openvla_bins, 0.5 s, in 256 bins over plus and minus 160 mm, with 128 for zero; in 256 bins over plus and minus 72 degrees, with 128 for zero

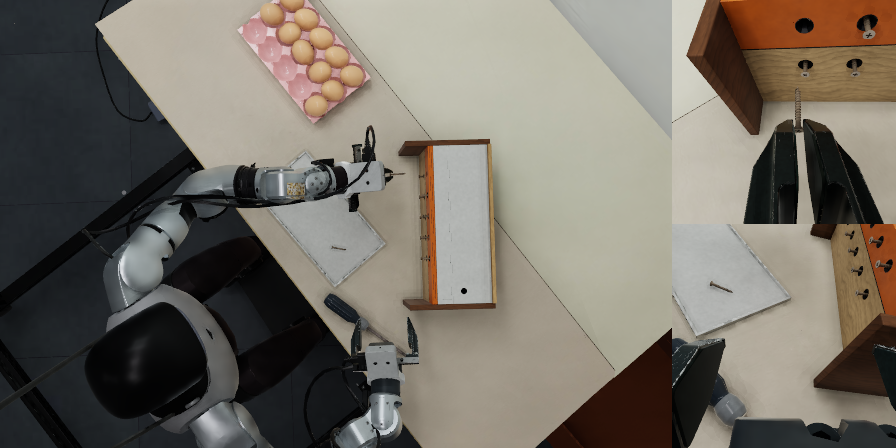R 85 178 1103, 2 -85 53, 99 -8 -15, 82. L 93 -89 1133, 83 -13 55, 10 99 8, 5. Camera 1221, 0 -4 -100

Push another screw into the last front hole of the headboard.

128 128 128 128 128 128 255 139 128 124 129 129 134 0
